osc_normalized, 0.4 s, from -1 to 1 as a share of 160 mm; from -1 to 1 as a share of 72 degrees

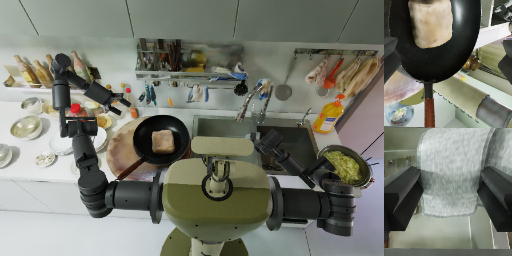R 503 -222 298, 66 -2 -75, -5 -100 -1, 47. L 495 439 532, -2 -72 -69, -2 -69 72, 77. Camera -300 51 1392, 63 4 -78, 6 -100 -1

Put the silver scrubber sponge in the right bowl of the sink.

[0.033, -0.829, -0.173, 0.004, 0.127, -0.026, -0.10, 0.000, 0.000, 0.000, 0.000, 0.000, 0.000, -0.99]
